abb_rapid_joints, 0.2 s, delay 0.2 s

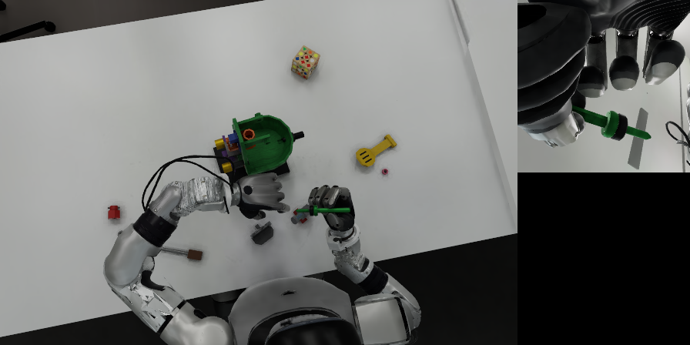R joints 14 -35 33 -33 54 -42 7, 189 -98 286, -21 49 84, -95 10 -29, 7, tips -6 -87 129, -8 -108 129, 2 -77 89, 16 -82 84, 33 -86 75. L joints -69 55 -62 -2 -8 -40 -32, 216 -1 183, -30 -16 -94, 7 -99 15, 25, tips -5 77 133, -7 115 132, 3 80 84, 18 83 80, 32 84 73. Camera 136 38 864, 24 -4 -97, -17 -99 0
T_ROB_R: MoveAbsJ [13.5,-35.3,32.6,-32.7,54.4,-42.3,6.7], vmax, fine, tool0;
T_ROB_R: g_MoveTo 7.5;
T_ROB_R: Set_thumb [-5.6,-87.0,128.6];
T_ROB_R: Set_index [-8.1,-107.8,128.6];
T_ROB_R: Set_middle [2.3,-77.4,89.0];
T_ROB_R: Set_ring [16.2,-81.6,83.8];
T_ROB_R: Set_little [32.9,-86.5,74.9];
T_ROB_L: MoveAbsJ [-69.0,55.2,-62.1,-2.4,-8.3,-40.0,-31.7], vmax, fine, tool0;
T_ROB_L: g_MoveTo 24.7;
T_ROB_L: Set_thumb [-5.3,76.9,133.4];
T_ROB_L: Set_index [-6.7,114.9,132.1];
T_ROB_L: Set_middle [3.4,79.6,83.9];
T_ROB_L: Set_ring [17.8,83.0,80.2];
T_ROB_L: Set_little [32.0,83.8,73.4];

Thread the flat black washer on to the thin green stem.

T_ROB_R: g_MoveTo 0.0;
T_ROB_R: Set_thumb [-5.7,-86.7,128.8];
T_ROB_R: Set_index [-8.1,-107.8,128.5];
T_ROB_R: Set_ring [16.1,-81.6,83.7];
T_ROB_L: MoveAbsJ [-81.1,49.6,-66.4,-6.4,-6.3,-29.7,-45.0], vmax, fine, tool0;
T_ROB_L: g_MoveTo 21.9;
T_ROB_L: Set_thumb [-5.5,76.3,133.6];
T_ROB_L: Set_ring [17.8,83.0,80.1];
